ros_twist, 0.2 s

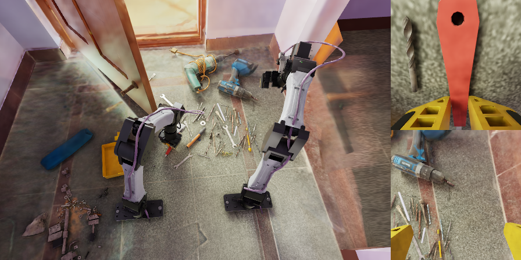R 420 -384 262, 48 -6 -87, -15 -99 -1, 94. L 287 90 16, -14 9 -99, -50 -87 0, 17. Camera -142 -7 964, 47 -3 -88, -8 -100 -1

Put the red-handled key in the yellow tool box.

right_twist: {linear: {x: 0.000, y: 0.000, z: 0.000}, angular: {x: 0.00, y: 0.00, z: 0.00}}
right_gripper: {position: 0.094}
left_twist: {linear: {x: 0.002, y: -0.001, z: 0.099}, angular: {x: 0.00, y: 0.00, z: 0.00}}
left_gripper: {position: 0.000}
